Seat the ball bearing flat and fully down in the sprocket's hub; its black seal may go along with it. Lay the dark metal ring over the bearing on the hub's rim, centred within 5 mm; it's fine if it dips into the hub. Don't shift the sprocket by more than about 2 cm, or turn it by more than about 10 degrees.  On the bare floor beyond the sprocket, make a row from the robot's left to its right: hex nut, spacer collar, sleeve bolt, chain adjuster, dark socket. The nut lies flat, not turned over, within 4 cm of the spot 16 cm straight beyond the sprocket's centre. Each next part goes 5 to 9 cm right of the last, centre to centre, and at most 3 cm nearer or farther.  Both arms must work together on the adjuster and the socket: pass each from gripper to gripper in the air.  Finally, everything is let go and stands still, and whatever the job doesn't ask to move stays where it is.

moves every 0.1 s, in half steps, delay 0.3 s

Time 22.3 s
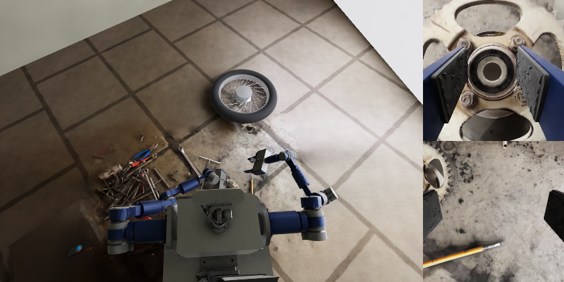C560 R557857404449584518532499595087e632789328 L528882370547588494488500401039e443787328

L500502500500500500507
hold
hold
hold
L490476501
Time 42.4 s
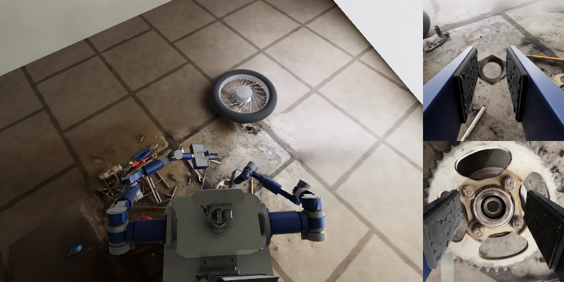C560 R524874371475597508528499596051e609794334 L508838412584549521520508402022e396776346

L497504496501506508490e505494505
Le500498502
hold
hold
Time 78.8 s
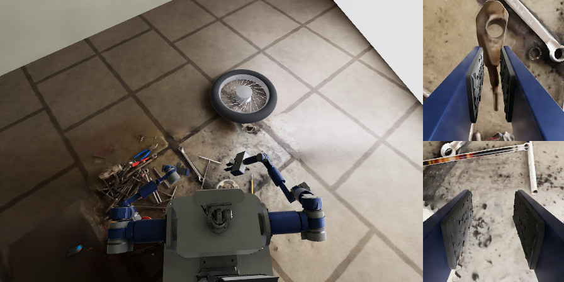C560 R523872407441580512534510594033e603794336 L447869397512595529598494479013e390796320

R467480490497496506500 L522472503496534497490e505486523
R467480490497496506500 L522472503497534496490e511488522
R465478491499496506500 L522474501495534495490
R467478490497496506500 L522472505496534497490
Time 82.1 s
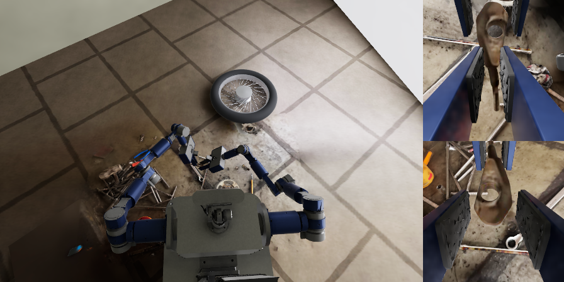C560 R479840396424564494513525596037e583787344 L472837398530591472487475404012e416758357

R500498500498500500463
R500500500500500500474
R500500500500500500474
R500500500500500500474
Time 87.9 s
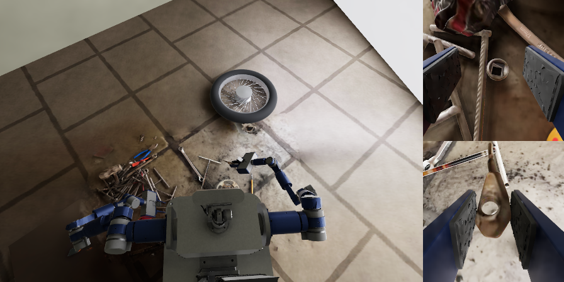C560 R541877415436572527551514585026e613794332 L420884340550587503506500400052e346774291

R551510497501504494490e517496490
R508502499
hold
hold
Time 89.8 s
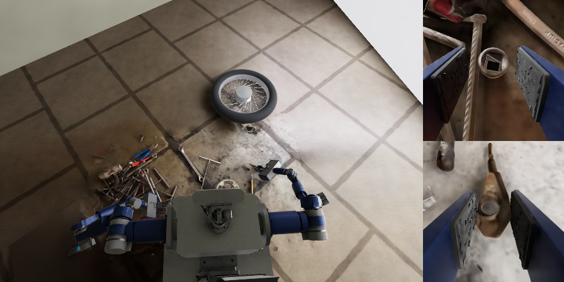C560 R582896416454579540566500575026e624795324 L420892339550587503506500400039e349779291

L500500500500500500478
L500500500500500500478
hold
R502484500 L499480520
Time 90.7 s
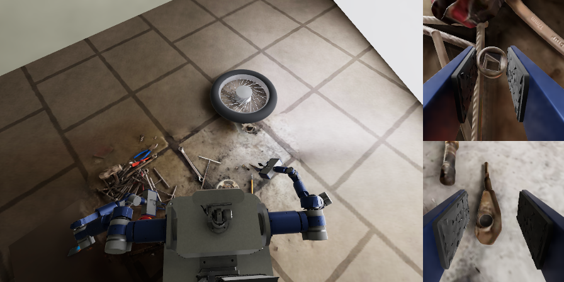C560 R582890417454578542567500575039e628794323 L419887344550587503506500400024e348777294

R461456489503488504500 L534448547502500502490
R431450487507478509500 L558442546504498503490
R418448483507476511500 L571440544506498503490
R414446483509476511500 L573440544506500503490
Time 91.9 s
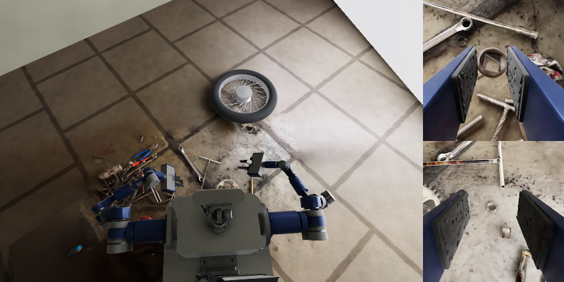C560 R543859408428563527532497595039e629792324 L452851373545589510509507401024e365785316

R410444482509474511500 L577438546506498503490e594508555
R409444484509474511500 L577436546506498503490e603506548
R409444484507476511500 L579438543504498503490
R409442484509476511500 L579436543504498503490
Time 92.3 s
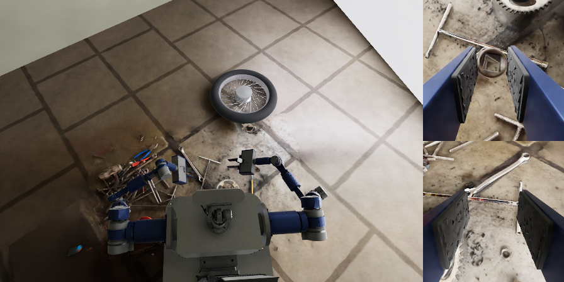C560 R523847404418555516514493599039e622792330 L469838382543589514510511401024e381786328

R415446485509476511500 L571440540506498503490
R421450486507478511500 L567444539e589478532
R451468491503486506500 L541464524e569492513
R478486495502494502500 L521482509502500500490
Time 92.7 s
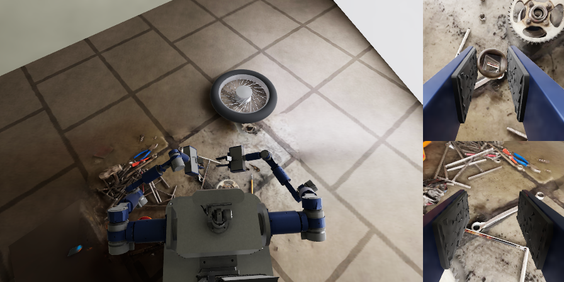C560 R504835400412548503496487599039e611791338 L485825391541590518512514402024e400784339

R492496499 L508496503
hold
hold
hold
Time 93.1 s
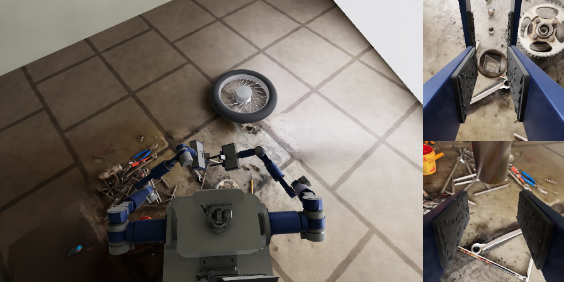C560 R495829398410544496488484598039e604789342 L493818396540590520512516402024e411782343

R495490495
R489478492
R487474494500502498494
R487474494500502498494
R491484495
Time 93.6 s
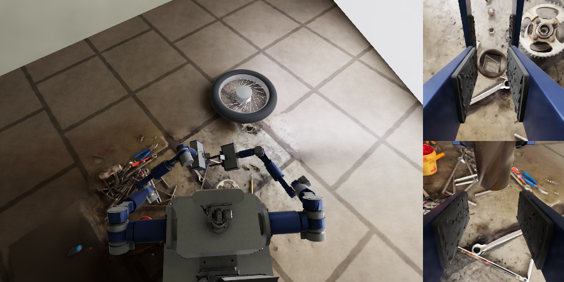C560 R494828397410544496488484598039e604789342 L493818396540590520512516402024e411781343

R496492497
R498496500500500500466
R500498500500500500466
R500500500500500500478
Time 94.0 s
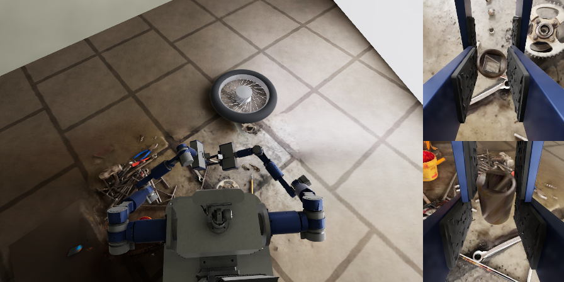C560 R491823396411545496488484598034e604789343 L493818396540590520512516402024e411781343

R500500500500500500477
R500500500500500500477
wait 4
L500500500500500500514
L500500500500500500512
L500498500500500500507
hold
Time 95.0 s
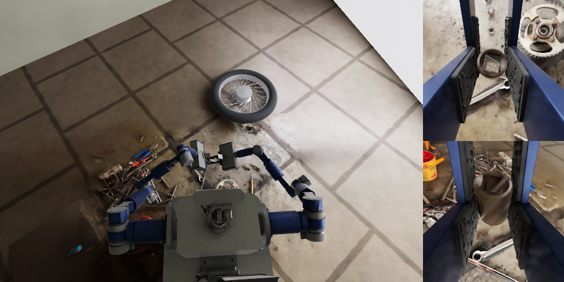C560 R491823396411545497488484598023e604789343 L493818396540590520512516402025e412781343

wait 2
L485462492500500500506
L468422484500500500506
L466410483500500500507
L464410483500500500506
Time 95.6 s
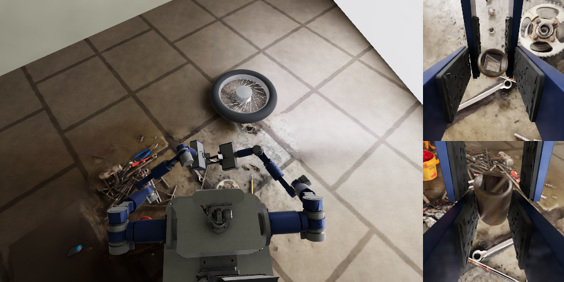C560 R491823396411545497488484598023e604789343 L492817395540590520512516402037e411781343

L466416485500500500508
L470424486500500500506e503470521
L483452492
L494476497
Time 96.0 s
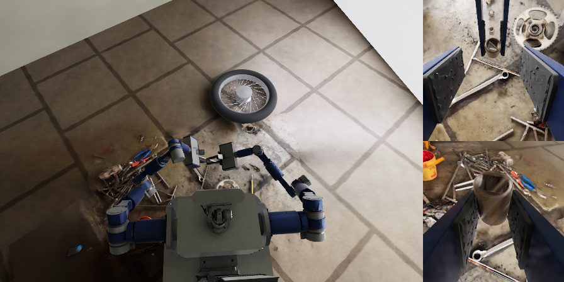C560 R491823396411545497488484598023e604789343 L485798392539590519512516402048e409775348

L496490497
hold
hold
hold
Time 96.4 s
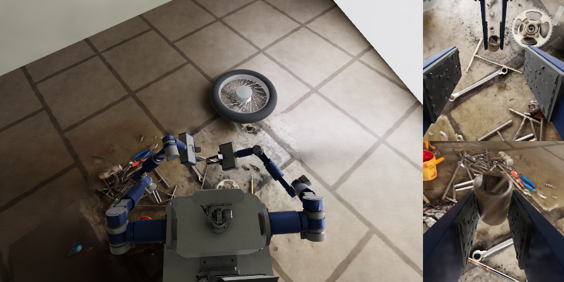C560 R491823396411545497488484598023e604789343 L481789390539590519512516402052e409771350

R505504507500504502490e503502496
R519516525495514507490e512510483
R544534548490528513490e524518469
R575558570486542516490e536526454
R614586586482556514490e546528444
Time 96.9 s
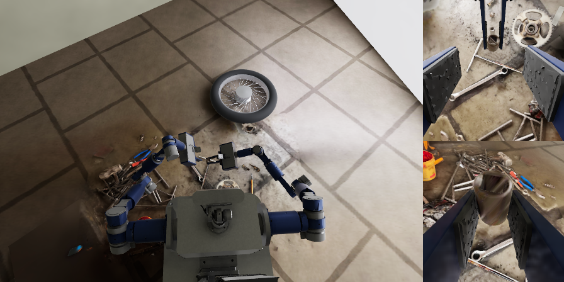C560 R492823398410543499491484598023e606789341 L481789390540590519512516402052e409771351

R657614591481566508490e553526434
R701640581480572499490e554522428
R737658557479574491490e554518426
R757662528480570483490e550510430
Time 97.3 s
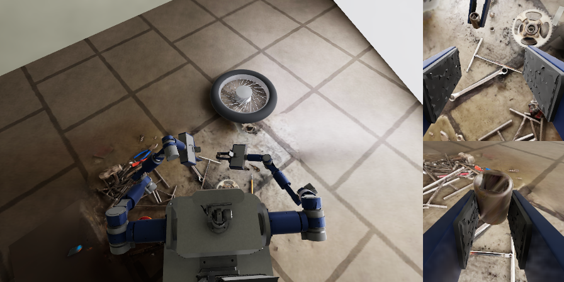C560 R512838415410535527527495596023e613794332 L481789390540590519512516402052e409771351

R755652495479562479490e544504439
R730628472481552479490e537500448
R678594465486538482490e527498461
R606554474491522489490e517498478
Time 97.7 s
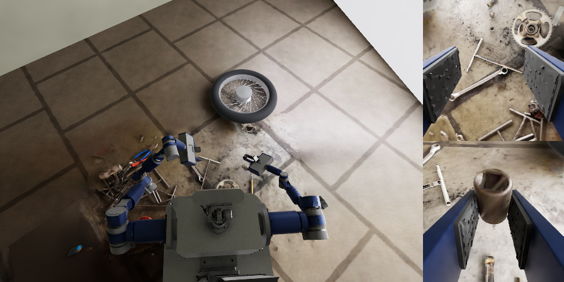C560 R564871426439548563573503568023e624798317 L481789390540590519512516402052e409771351

R540520487496508497490e507498491
R506502499
hold
hold
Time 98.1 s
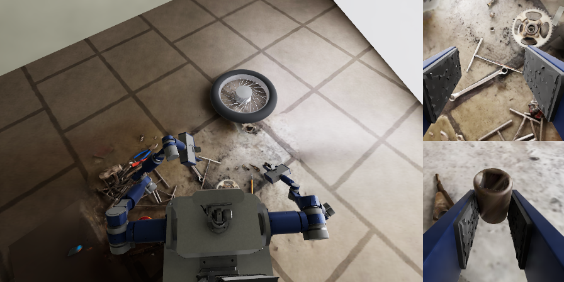C560 R596889420461560570588500548023e630797309 L481789390540590519512516402052e409771351

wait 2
R500508500
R500514500
R500516500
R500516502
R498518502
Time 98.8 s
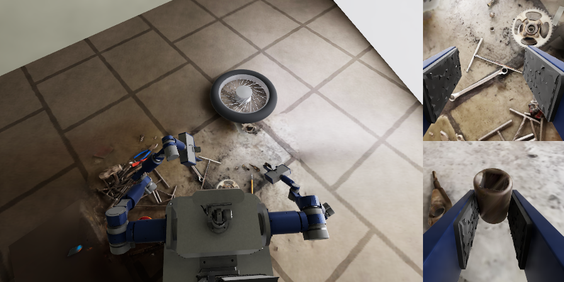C560 R597890419461560570588500548023e629798310 L481789390540590519512516402052e409771351

R498516502
R500510502
R500508500
R500504500500502500514
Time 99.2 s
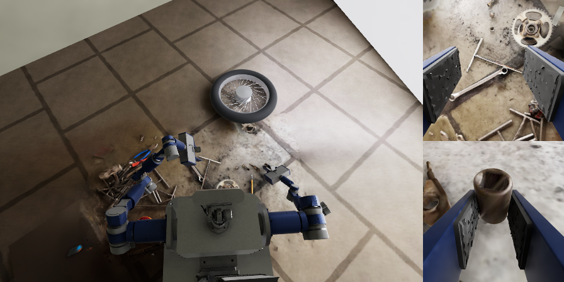C560 R596894420461560570588500548023e625799312 L481789390540590519512516402052e409771351

R500500500500502500514
R500500500500500500509
hold
hold
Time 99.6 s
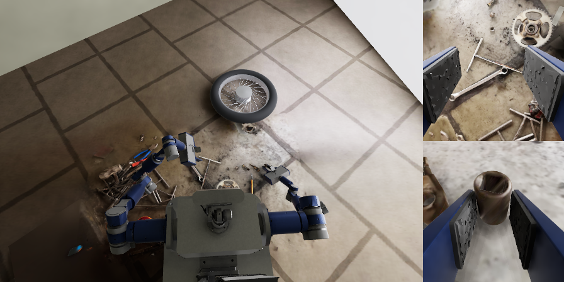C560 R596895420462560571588500548031e623800313 L481789390540590519512516402052e409771351

hold
R506482487
R514464474
R518454470500498498505
R518448472500500498505
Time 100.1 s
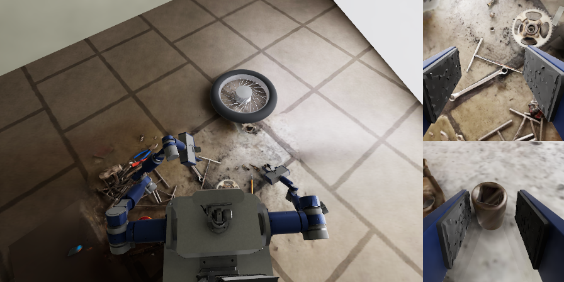C560 R596894420462559571588500548036e624799312 L481789390540590519512516402052e409771351

R516434474500500500516
R514426474500498500515
R515426478500498498519
R513430481498500498515
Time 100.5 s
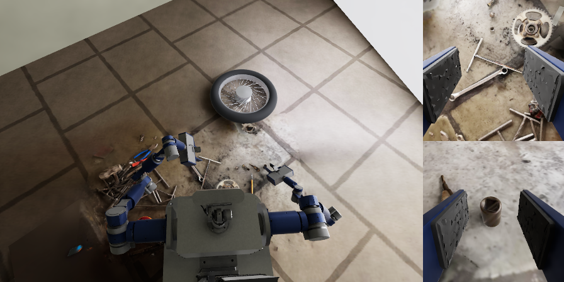C560 R599882415462559571588500547046e638794303 L481789390540590519512516402052e409771351

R510456487
R505480493
R503492496
hold
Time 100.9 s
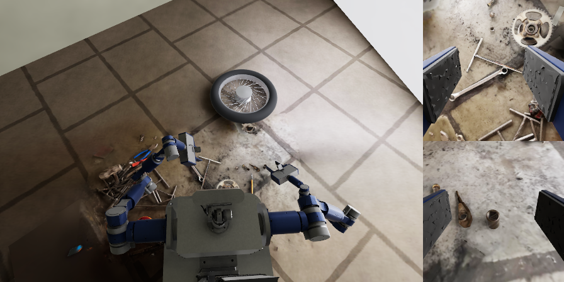C560 R601867411462559571588500548070e652782300 L481789390540590519512516402052e409771351

hold
hold
hold
hold
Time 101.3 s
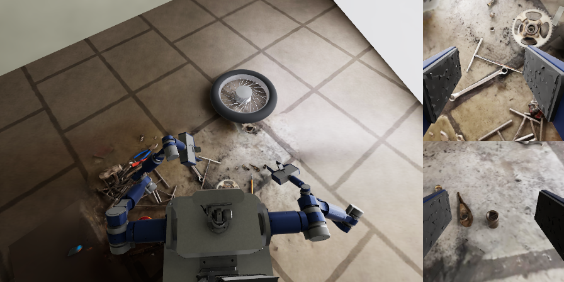C560 R602865410462559571588500548070e655780300 L481789390540590519512516402052e409771351

hold
hold
hold
hold
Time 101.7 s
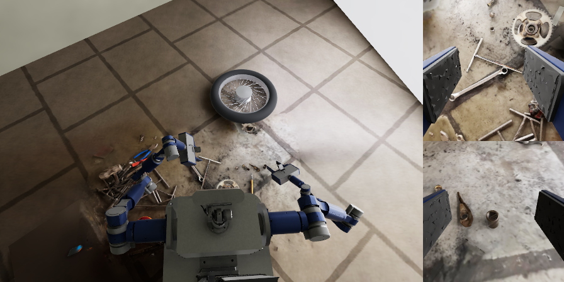C560 R602865410462559571588500548070e655780300 L481789390540590519512516402052e409771351

hold
hold
hold
hold
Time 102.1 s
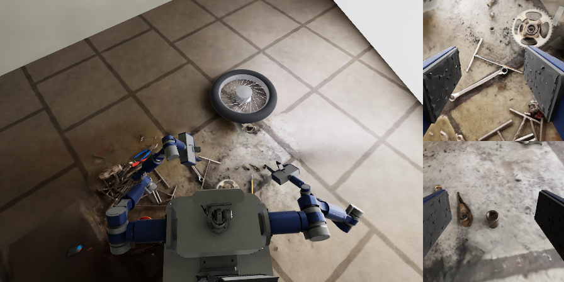C560 R602865410462559571588500548070e655780300 L481789390540590519512516402052e409771351

hold
hold
hold
hold
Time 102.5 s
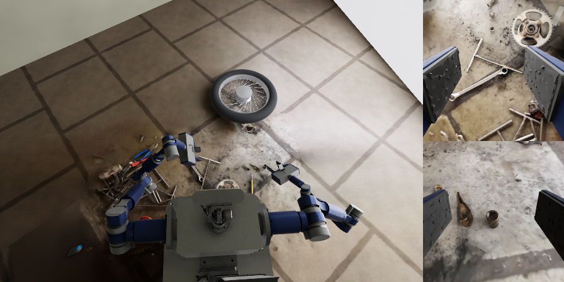C560 R602865410462559571588500548070e655780300 L481789390540590519512516402052e409771351

done
